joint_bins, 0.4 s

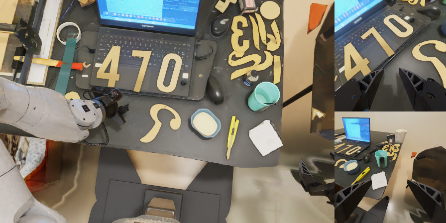R joints 4 51 -30 -120 51 8 33, 256 -429 179, 76 27 -58, 34 -94 1, 89. L joints 154 61 -96 -119 -105 -18 21, 392 179 64, 50 -29 -82, -65 -74 -14, 47. Camera 157 -7 998, 22 3 -97, 14 -99 0

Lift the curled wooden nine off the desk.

128 128 128 128 128 128 128 253 119 113 151 98 170 102 120 133
